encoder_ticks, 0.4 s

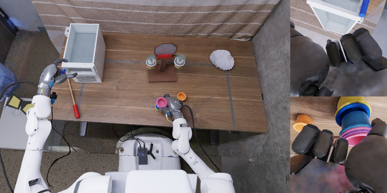R joints -67 -25 -35 -136 -72 -50 36, 457 -67 90, 21 39 -90, -88 48 0, 74, tips -59 -123 234, -61 -211 235, -22 -142 136, 2 -144 130, 17 -149 127. L joints 86 60 -41 -119 -13 21 -11, 548 437 346, 46 -53 -71, 76 65 0, 82, tips -83 123 215, -85 219 215, -40 149 120, -16 154 117, 1 158 112. Camera 50 49 1221, 38 0 -93, 2 -100 1
1281,1762,1646,501,1233,1481,2452,74,-59,-123,234,-61,-211,235,-22,-142,136,2,-144,130,17,-149,127,3031,2730,1578,691,1901,2281,1928,82,-83,123,215,-85,219,215,-40,149,120,-16,154,117,1,158,112

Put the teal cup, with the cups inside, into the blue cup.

1267,1762,1655,525,1258,1496,2413,56,-59,-123,234,-61,-210,235,-22,-142,136,2,-144,130,17,-149,127,3031,2730,1578,691,1901,2281,1927,85,-82,123,215,-85,218,215,-40,149,120,-16,154,117,1,158,112
